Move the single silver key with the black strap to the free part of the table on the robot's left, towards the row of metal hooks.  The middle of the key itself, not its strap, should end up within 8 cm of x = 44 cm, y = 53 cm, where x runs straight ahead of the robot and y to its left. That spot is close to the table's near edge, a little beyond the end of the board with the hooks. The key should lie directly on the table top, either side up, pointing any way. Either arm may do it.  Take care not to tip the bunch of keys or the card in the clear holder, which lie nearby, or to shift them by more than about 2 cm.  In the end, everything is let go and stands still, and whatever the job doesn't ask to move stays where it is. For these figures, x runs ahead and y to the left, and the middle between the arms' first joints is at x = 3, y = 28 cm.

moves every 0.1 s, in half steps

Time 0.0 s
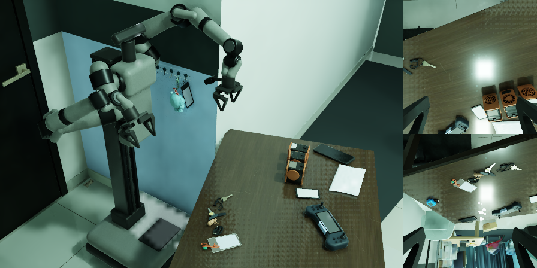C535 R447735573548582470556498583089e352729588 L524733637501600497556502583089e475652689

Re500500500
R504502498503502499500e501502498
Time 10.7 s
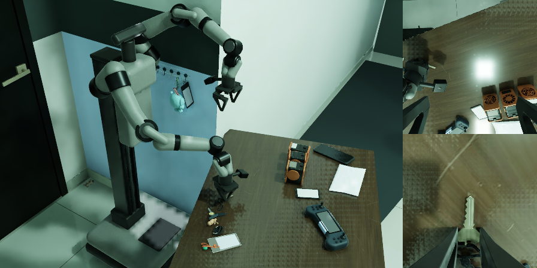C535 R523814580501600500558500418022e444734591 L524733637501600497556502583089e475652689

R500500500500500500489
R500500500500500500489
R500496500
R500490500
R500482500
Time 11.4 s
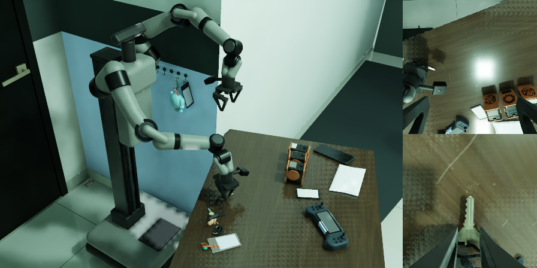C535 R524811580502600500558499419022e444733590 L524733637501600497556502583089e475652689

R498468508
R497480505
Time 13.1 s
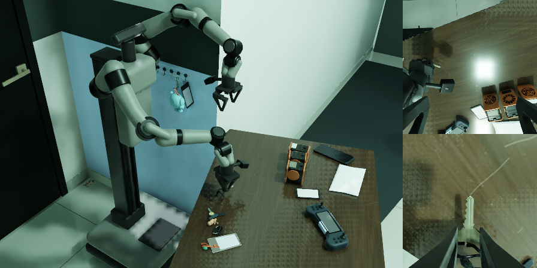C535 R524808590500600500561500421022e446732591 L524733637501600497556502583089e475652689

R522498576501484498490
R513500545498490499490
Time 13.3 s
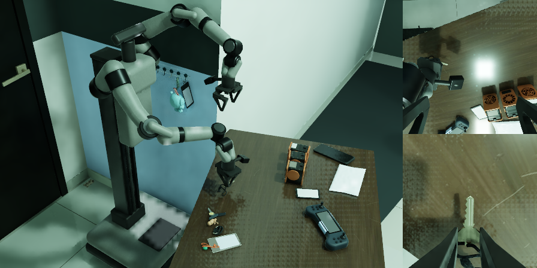C535 R526808597500600500565500424022e447732593 L524733637501600497556502583089e475652689

R515500546498490499490
R516504559498488499490
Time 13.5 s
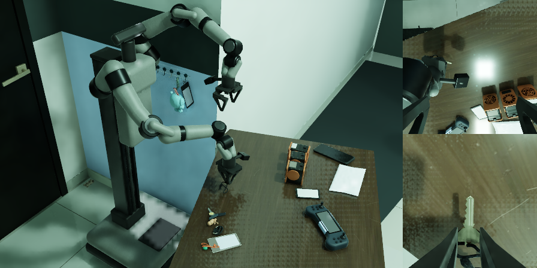C535 R527808601500600500568500427022e448732595 L524733637501600497556502583089e475652689

R519504577501486498490
R515502553501490498490
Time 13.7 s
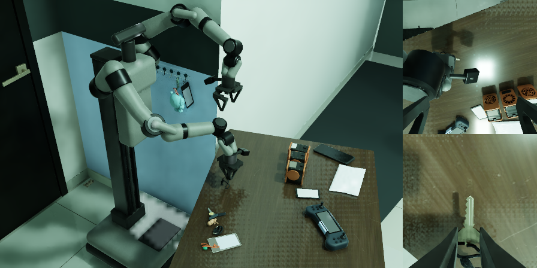C535 R529808609500600501572500430022e450732598 L524733637501600497556502583089e475652689

R515502546498492499490
R515504553498492499490
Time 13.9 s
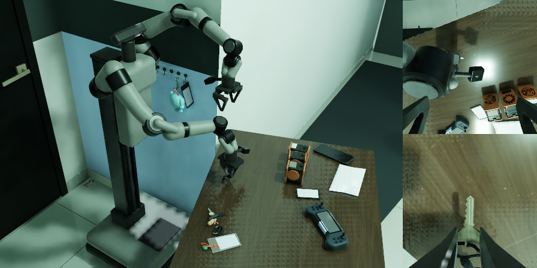C535 R529809612500600500573500431022e452732600 L524733637501600497556502583089e475652689

R517502573500488500490
R517498554501490498490
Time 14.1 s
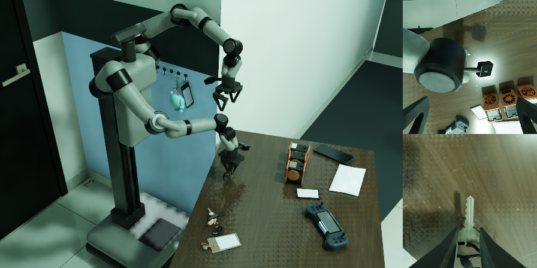C535 R530809617499600500575501434022e453733603 L524733637501600497556502583089e475652689

R518496552499492497490
R516502556498494499490
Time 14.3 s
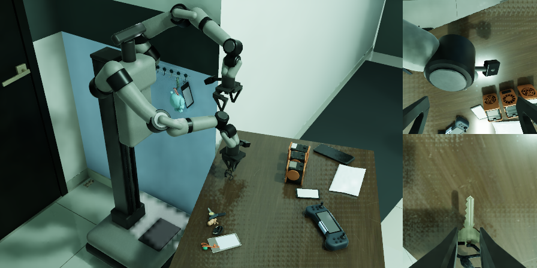C535 R532809623499600500576500436022e455732607 L524733637501600497556502583089e475652689

R517504577501492498490
R516494559502494497490
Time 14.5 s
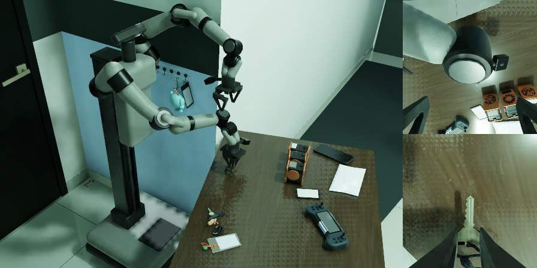C535 R533809631499600501578502438022e457732611 L524733637501600497556502583089e475652689

R516494551
R518500555
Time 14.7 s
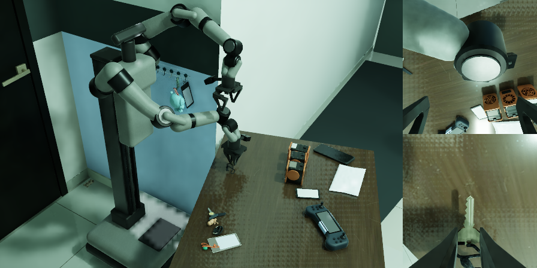C535 R534809634499600501578501437022e459732615 L524733637501600497556502583089e475652689

R519502574
R518494560
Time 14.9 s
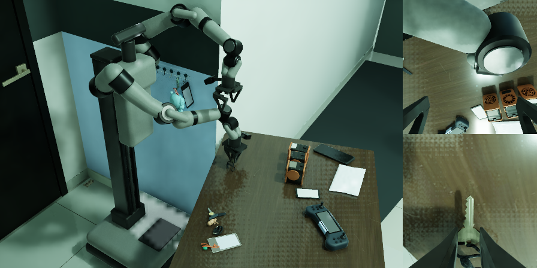C535 R535810642499600501578501438022e461731620 L524733637501600497556502583089e475652689

R518494555
R518506555
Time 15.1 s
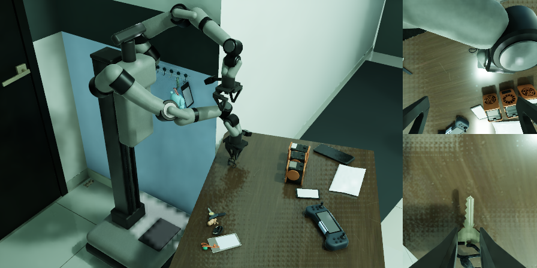C535 R536810645499600499578500437022e462730625 L524733637501600497556502583089e475652689

R511506548
R515500549502496497490
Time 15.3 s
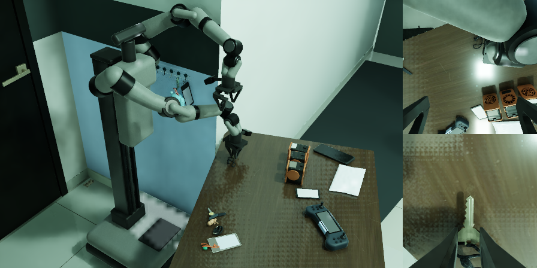C535 R537811649499600500578501437022e463729630 L524733637501600497556502583089e475652689

R516506533
R508514530
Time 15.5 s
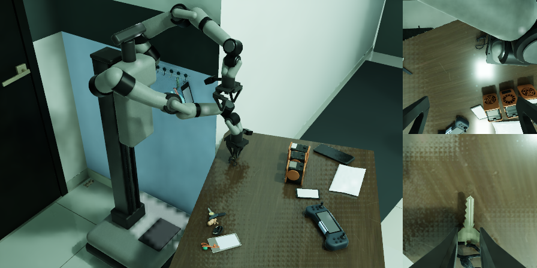C535 R538812651499600499577500437022e464727634 L524733637501600497556502583089e475652689

R508512526
R507508516e496522507
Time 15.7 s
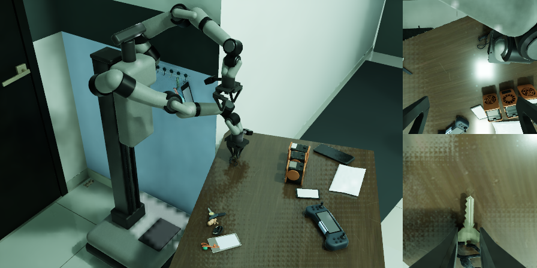C535 R538813652500600498578498437022e464728636 L524733637501600497556502583089e475652689

R499512513
R499506509504498500522
